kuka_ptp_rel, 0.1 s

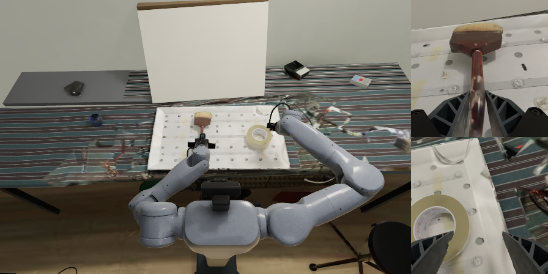R joints 19 -22 -22 -105 148 31 -63, 492 -315 151, 45 -12 -89, -26 -97 0, 53. L joints 65 -63 -41 -110 -69 37 69, 507 78 52, 81 3 -58, -2 -100 -9, 17. Camera -164 27 1131, 54 2 -84, 0 -100 -3

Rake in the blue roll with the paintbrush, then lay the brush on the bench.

L: PTP_REL {A1 -2.12, A2 2.93, A3 -0.86, A4 -1.56, A5 -1.80, A6 5.80, A7 -0.03}
L: GRIP(0.0)
